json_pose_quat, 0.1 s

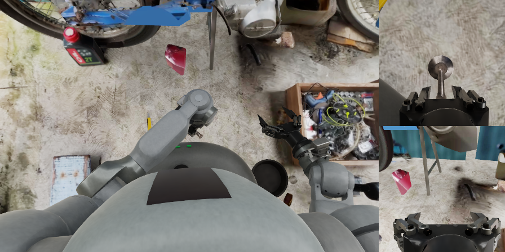R 308 -322 234, 79 24 -56, 28 -96 -3, 97. L 274 -67 50, -12 -5 -99, 70 -71 -4, 42. Camera 120 10 1000, 18 -5 -98, -3 -100 4
{"right": {"position": [0.308, -0.322, 0.234], "rotation": [0.077, -0.876, -0.117, -0.461], "gripper": 0.097}, "left": {"position": [0.274, -0.067, 0.050], "rotation": [0.003, 0.922, 0.382, -0.064], "gripper": 0.042}}

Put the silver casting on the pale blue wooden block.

{"left": {"position": [0.274, -0.066, 0.039], "rotation": [0.001, 0.923, 0.380, -0.058]}}
